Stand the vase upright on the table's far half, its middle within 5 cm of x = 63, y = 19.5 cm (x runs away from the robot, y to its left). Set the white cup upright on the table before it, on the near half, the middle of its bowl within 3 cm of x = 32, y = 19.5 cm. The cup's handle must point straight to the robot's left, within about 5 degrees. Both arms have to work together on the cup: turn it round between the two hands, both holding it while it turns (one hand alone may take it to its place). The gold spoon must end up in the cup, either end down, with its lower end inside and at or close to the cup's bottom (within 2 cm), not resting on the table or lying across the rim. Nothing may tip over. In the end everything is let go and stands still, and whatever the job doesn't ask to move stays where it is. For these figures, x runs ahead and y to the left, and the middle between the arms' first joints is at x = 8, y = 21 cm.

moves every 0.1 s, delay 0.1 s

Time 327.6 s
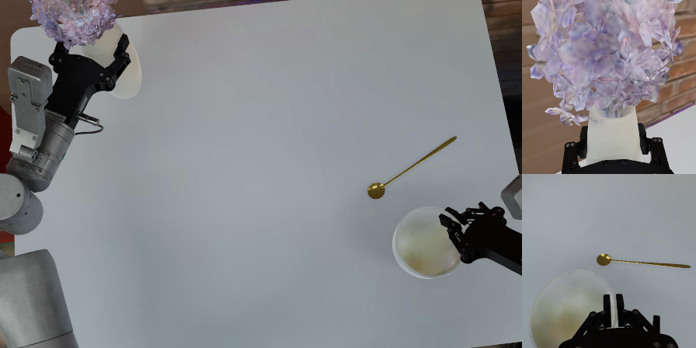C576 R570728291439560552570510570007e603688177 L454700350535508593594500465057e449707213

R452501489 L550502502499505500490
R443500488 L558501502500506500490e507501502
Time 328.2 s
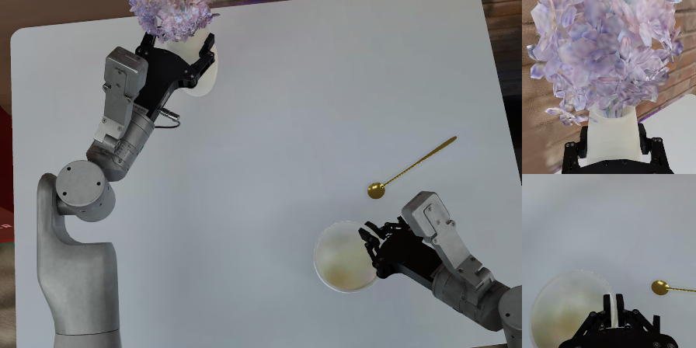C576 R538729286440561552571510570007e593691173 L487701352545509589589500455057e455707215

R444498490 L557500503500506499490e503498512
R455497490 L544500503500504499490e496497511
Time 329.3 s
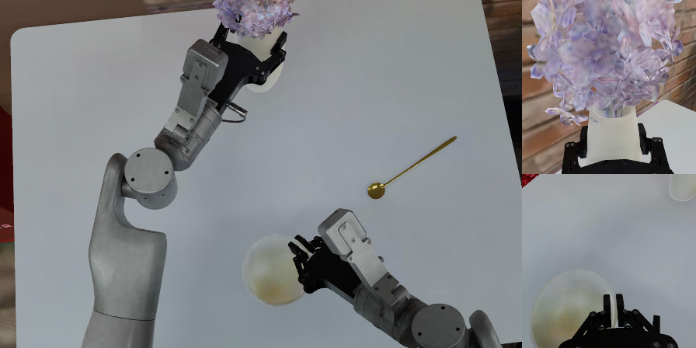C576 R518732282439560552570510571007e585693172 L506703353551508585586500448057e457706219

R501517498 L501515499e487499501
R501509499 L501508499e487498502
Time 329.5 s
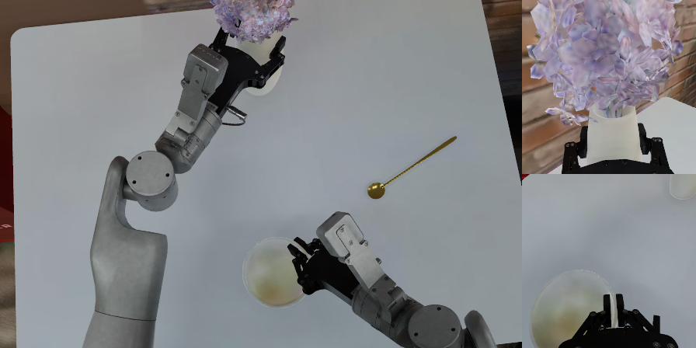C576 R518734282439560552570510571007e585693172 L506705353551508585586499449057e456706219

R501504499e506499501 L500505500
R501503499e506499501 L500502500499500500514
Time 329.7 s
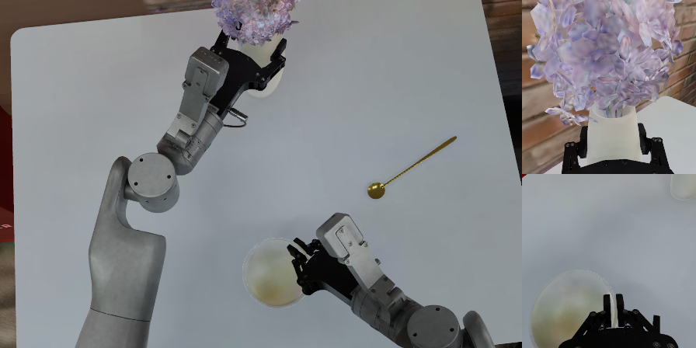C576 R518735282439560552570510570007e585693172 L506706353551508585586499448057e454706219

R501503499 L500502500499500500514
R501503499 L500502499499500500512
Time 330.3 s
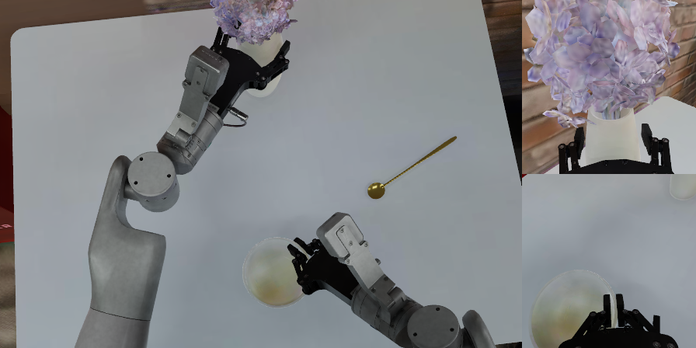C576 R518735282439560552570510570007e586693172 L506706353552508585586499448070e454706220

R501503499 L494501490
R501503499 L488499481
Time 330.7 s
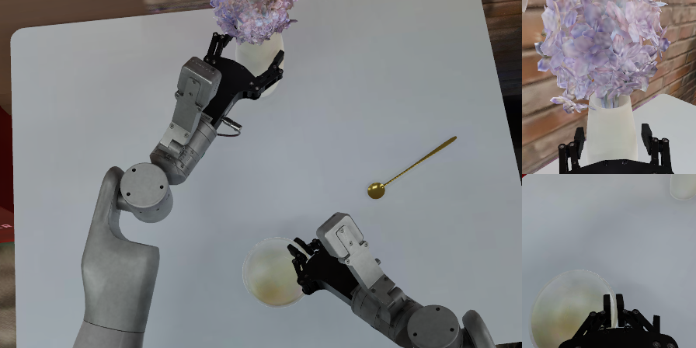C576 R518735282439560552570510571007e586693172 L503706348552509585585499448070e451707214

R501503499 L479502457499511505496e460494472
R501503499e508499502 L483506457498521508500
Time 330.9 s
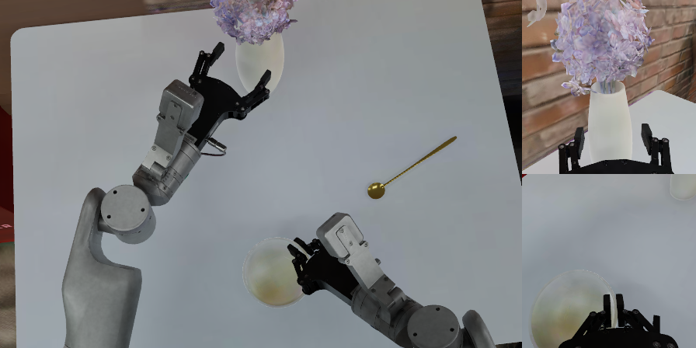C576 R518735282439560552570510571007e587693172 L499705339555509583583500445069e445706208

R501503499e508499502 L483507461498525510492
R501503499 L484508464498527511494
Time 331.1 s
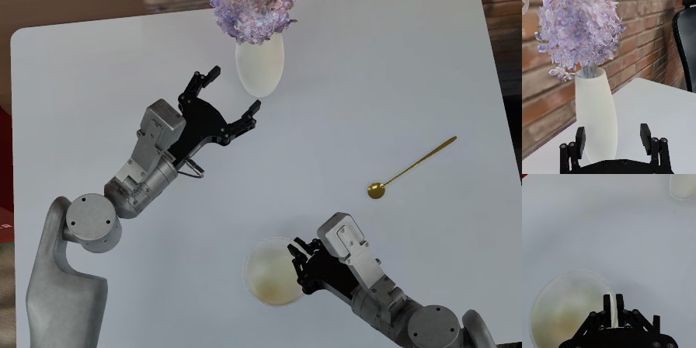C576 R518735282439560552570510571007e588693173 L496707328571515568569504428065e433703206

R501503499 L485508466497527511491
R501503499 L485508467497527511494
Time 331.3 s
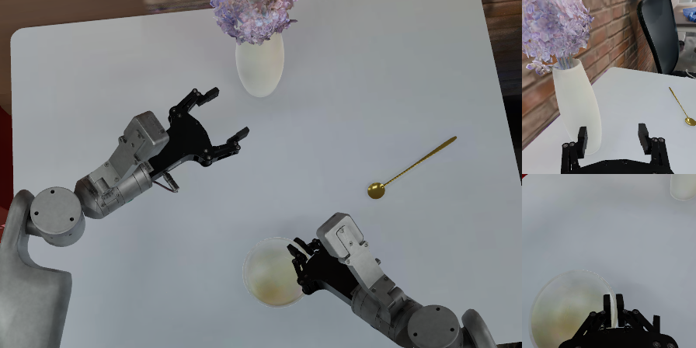C576 R518735282439560552570510571007e588693173 L494709322580521556556506418061e427700208

R501503499 L487507467498527511491
R501503499 L486507467498527511494
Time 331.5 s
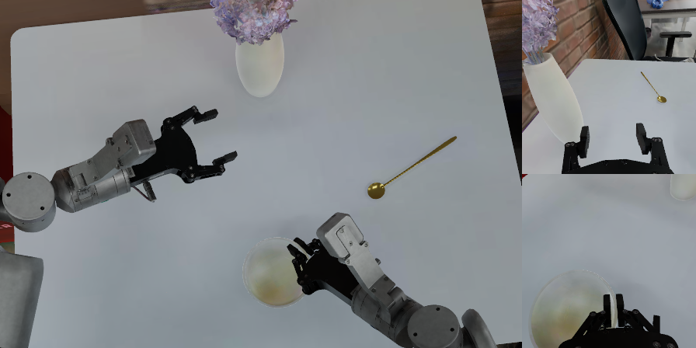C576 R518735282439560552570510571007e588693173 L491711312589530534533508406055e419694213

R501503499 L487507466497528510491
R501503499 L486507467497528510493
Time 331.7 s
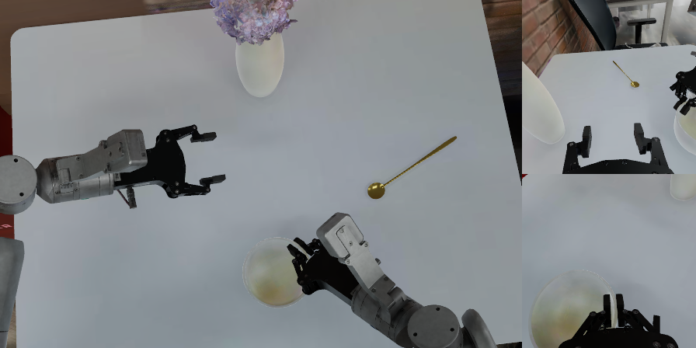C576 R518735282439560552570510571007e588693173 L490712306592535519518508402051e416691217

R501503499 L488507468498528510492e466449536
R501503499 L488509467499528511495
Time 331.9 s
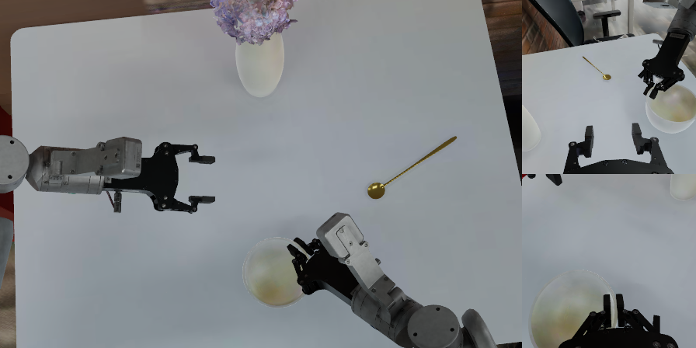C576 R518735282439560552570510571007e588693173 L488713297591541495492507401045e410681225

R501503499e506499501 L491513466499529512494
R501503499e506499501 L495514465499530511500e492427553
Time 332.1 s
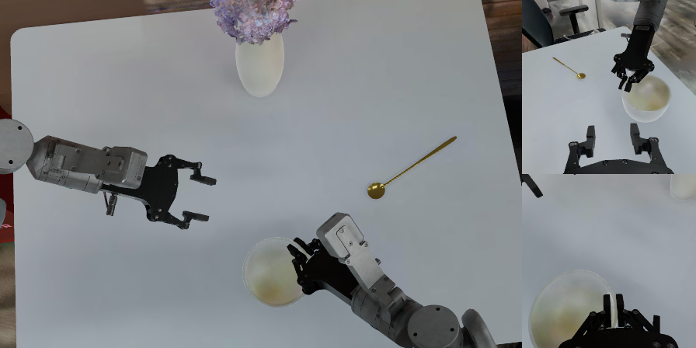C576 R518735282439560552570510570007e589693173 L487715290586546478473505404042e405669233

R501503499 L502515464501532510493e509433557
R501503499 L507516463502534510495e524441558
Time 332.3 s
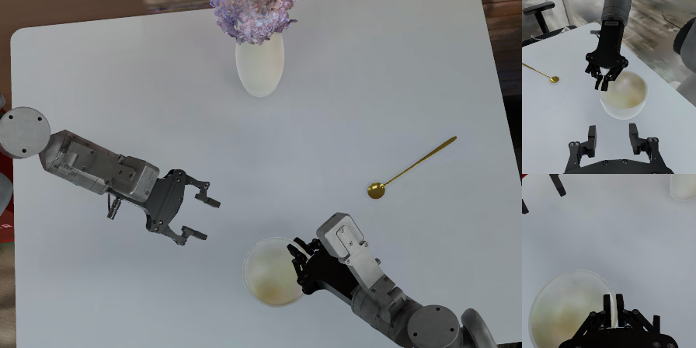C576 R518735282439560552570510571007e590693174 L488717285581549466459504409039e405661241

R501503499 L516517465503534509494e537456555
R501503499 L523516469504532506500
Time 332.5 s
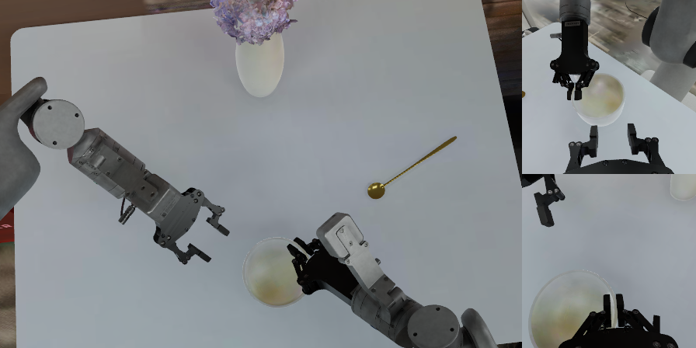C576 R518735282439560552570510571007e590693174 L491720277568553449439502421035e411651251

R501503499 L527514472503528503500
R501503499 L526513474503526503500
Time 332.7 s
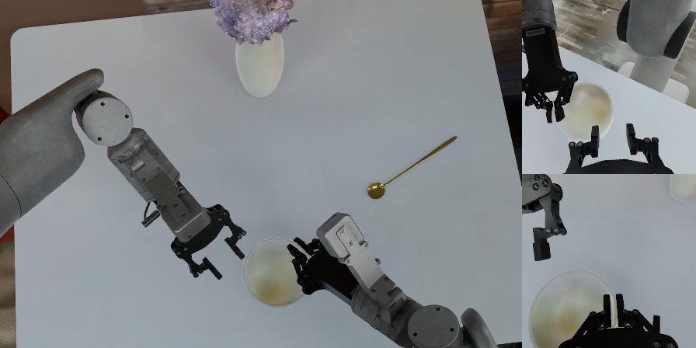C576 R518735282439560552570510571007e590693174 L497724269550557435420502440033e422646261

R501503499 L519510481503519502500
R501503499 L514507487502513502500
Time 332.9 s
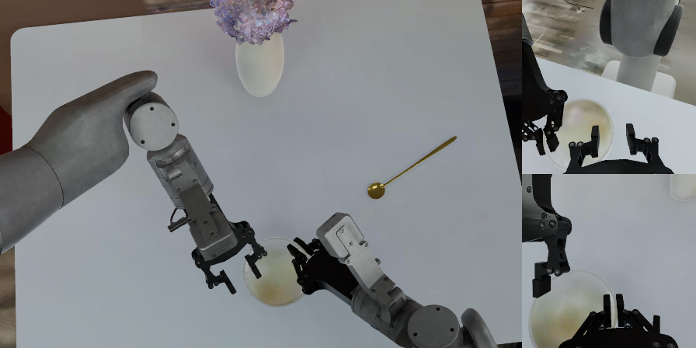C576 R518735282439560552570510571007e590693174 L501726266542559431414502450033e428645265

R501503499 L506504494501506501500e517492509
R501503499 L501501499e510492505
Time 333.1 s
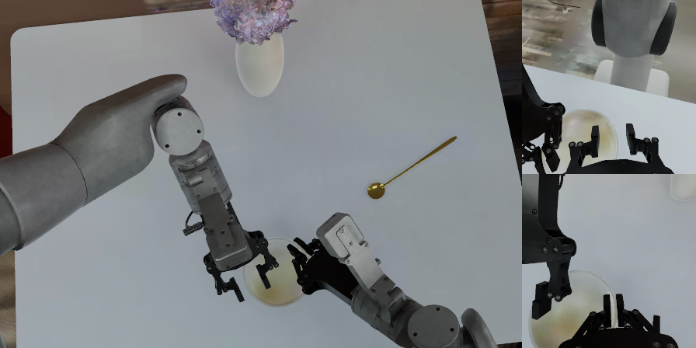C576 R518735282439560552570510571007e590693174 L504727263536560428410502457033e432644268

R501503499 L497500502
R501503499
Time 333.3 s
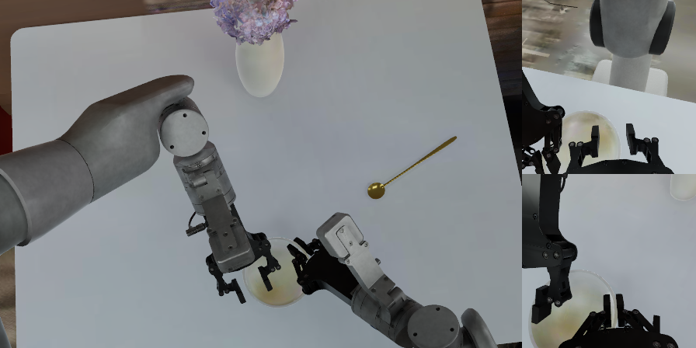C576 R518735282439560552570510571007e590693174 L503727263535560428410502457033e434643268

R501503499
R501503499
R501503499
R501503499
R501503499
R501503499
R501503499
R501503499
R501503499
R501503499 L499509500
R501503499 L499517499
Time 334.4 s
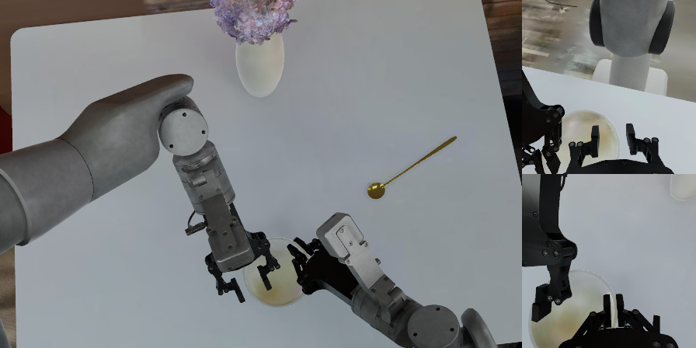C576 R518735282439560552570510571007e590693174 L503728264535560429410502457033e434644268

R501503499 L499521498
R501503499 L499521498e514505504
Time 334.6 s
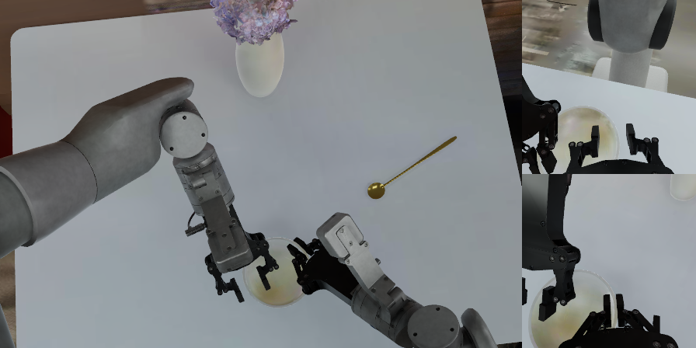C576 R518735282439560552570510571007e590693174 L503732264535560428409502458033e435646269

R501503499 L499515499499500500494e514499505
R501503499 L498509500500501501494
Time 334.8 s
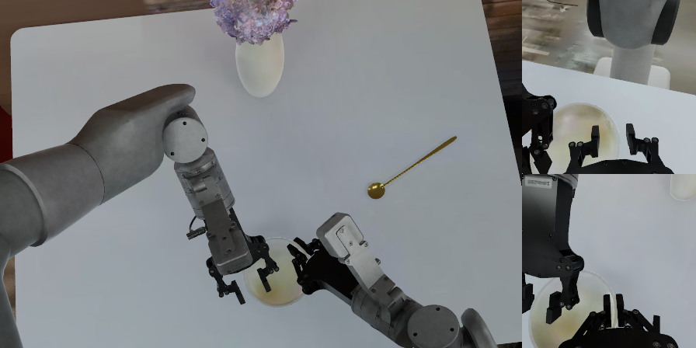C576 R518735282439560552570510571007e590693174 L503735263536560428410502457032e437646269

R501503499 L499504501500500501469
R501503499 L500502500500500500472
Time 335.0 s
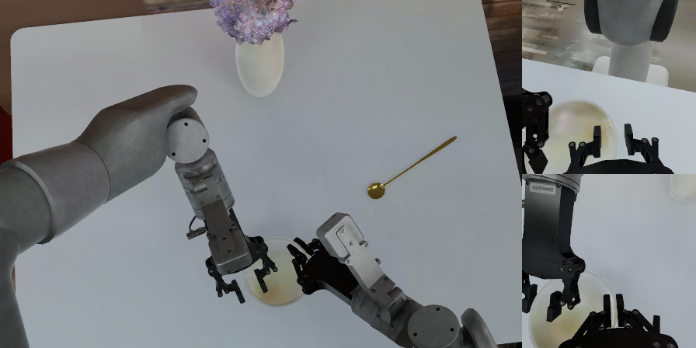C576 R518735282439560552570510571007e590693174 L503736264535560428409502458022e439646270

R501503499 L500501499500500500484
R501503499 L500501499500500500492
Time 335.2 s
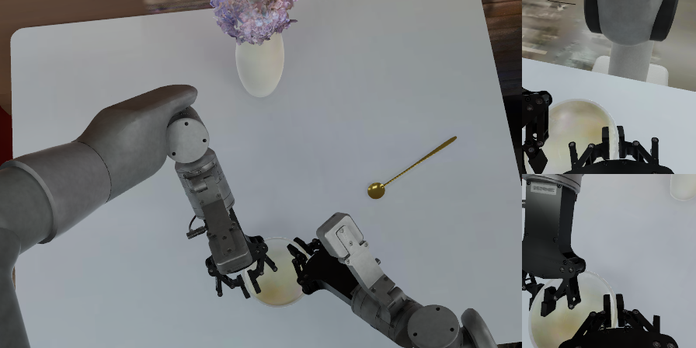C576 R518735282439560552570510571007e590693174 L502736264535560428409502458009e439646270

R501503499 L500501499500500500492
R501503499 L500501499500499500492
R499501500499496499494 L501499498500495500492
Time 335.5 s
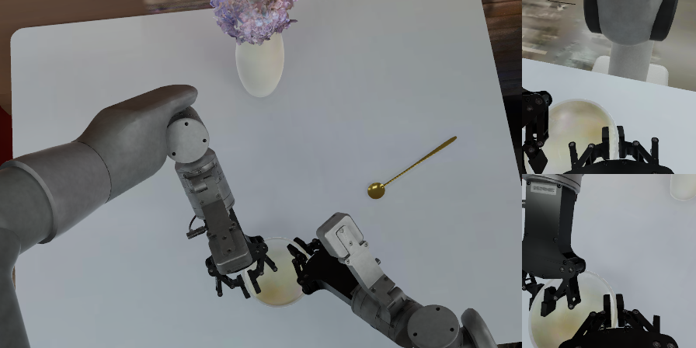C576 R518735282439560552570510571007e590693174 L502736264535560428409502458009e439646270

R498499500499492499494 L503497496500491500492
R495499502500485500494 L505497495500485500492
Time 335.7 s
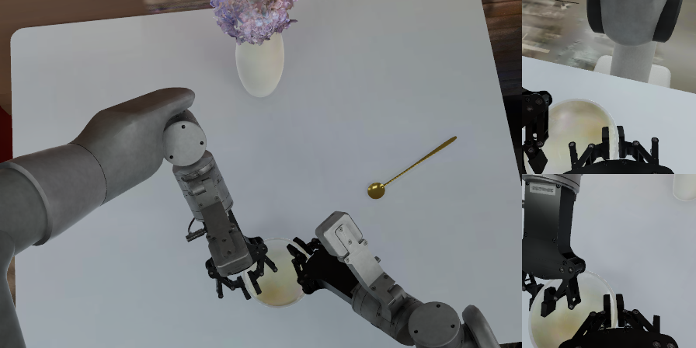C576 R518735282437560549567510573007e591694176 L503736263538560430411502454009e437645269

R493499504501480500494 L506497496500480500492
R492499504501478500494 L507497496500478499492
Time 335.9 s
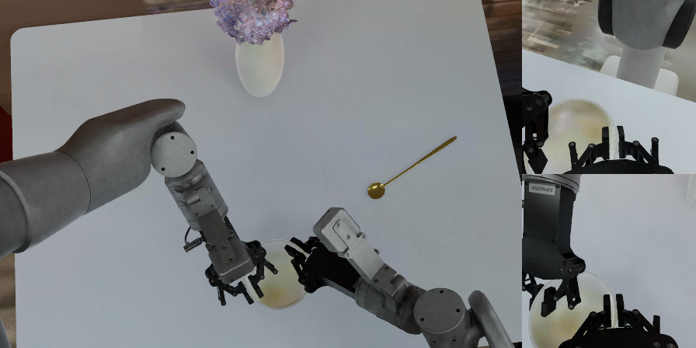C576 R517735282432560542559511580007e596695182 L504736262545560434417501444009e432644267

R491499504501478500494 L507497497500478499492e462502478
R491499503501478500494 L507498498500478500492e462506475
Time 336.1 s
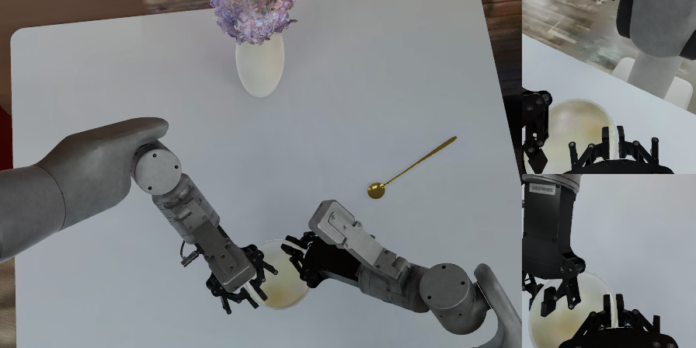C576 R515735283426560531545511588007e601697191 L505736261555560442427501432009e425643264

R491499503501478499494 L509497499500477499492
R491499502500478499494 L509498500500477499492
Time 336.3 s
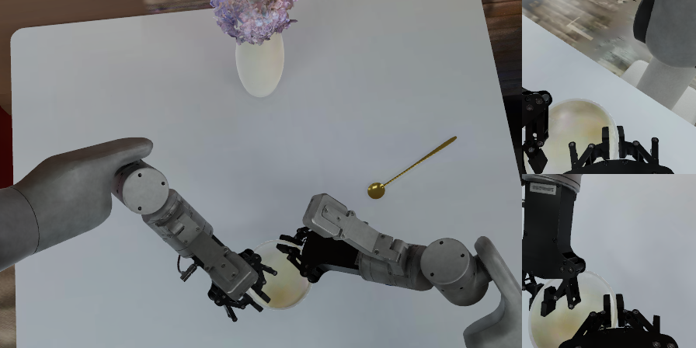C576 R513735283422560519531510594007e604698200 L507736260563560451438501421009e418644259

R491499501500478500494 L509498500500478499492
R490499500501478500494 L509498500500478499492e474508473
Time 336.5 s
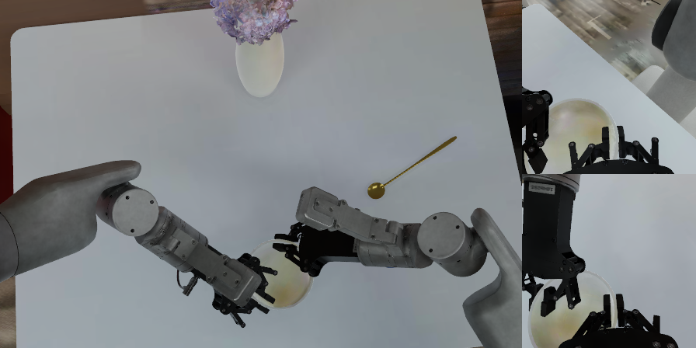C576 R512735283421560507516510598007e606698210 L509736259570560462451501413009e413644255

R490499498501478500494 L508498500500478500492e475510471
R490499497500478500494e504490551 L509498501500478500492
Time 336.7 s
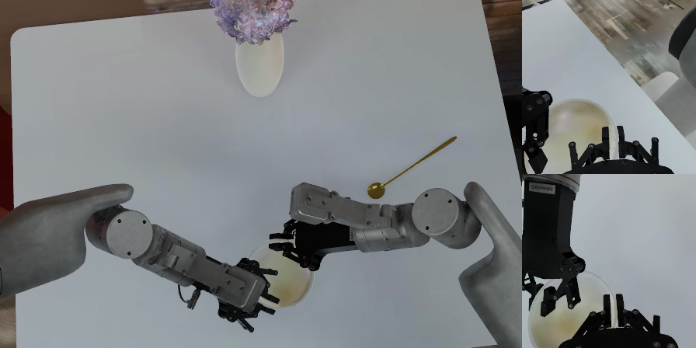C576 R509735283421560492497510599007e607698222 L511736259576560476469501405009e407646249

R490499497500478500494e502486552 L509498502501478499492
R492500496501477499494 L509498503501478499492
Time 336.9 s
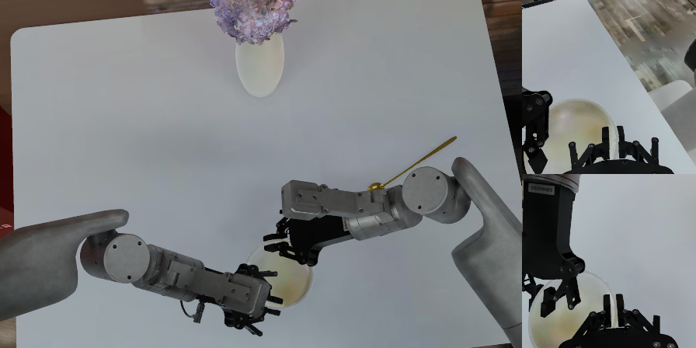C576 R508735283422560483486510598007e607696229 L512736259578561485480501402009e404647245

R491500495501477499494 L509498503500478499492
R491499495500478500494 L508498505500478500492
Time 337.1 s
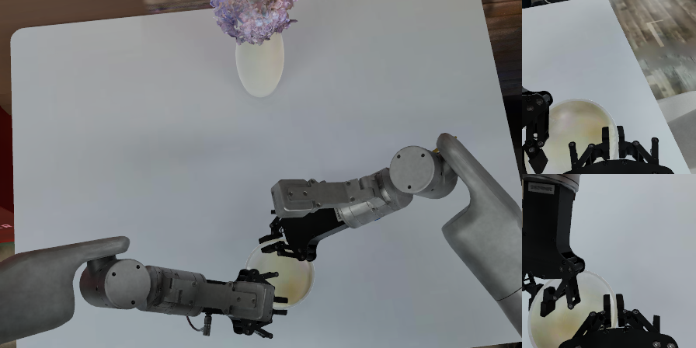C576 R507735282426560471471510595007e606694238 L514736259580560497495502400009e402648242

R491499494500478500494e494473553 L507498505500478500492e493517481
R492499493501477499494e494464557 L508498506500478500492e495520483
